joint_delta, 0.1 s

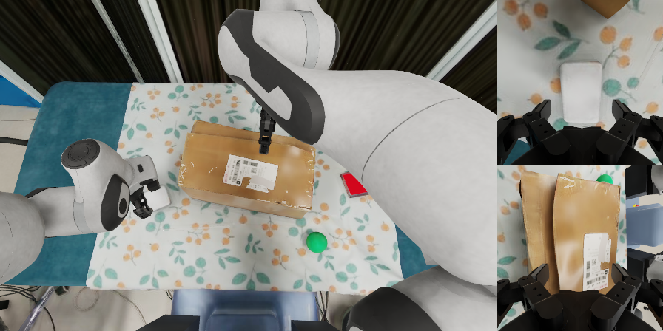R joints 9 28 9 -86 6 91 70, 550 -41 254, -42 6 -90, -90 12 43, 85. L joints 8 12 0 -148 1 159 26, 440 310 60, -1 0 -100, -90 -44 1, 85. Camera 256 -13 839, 36 2 -93, 4 -100 -1

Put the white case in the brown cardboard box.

L499533501504502530499500
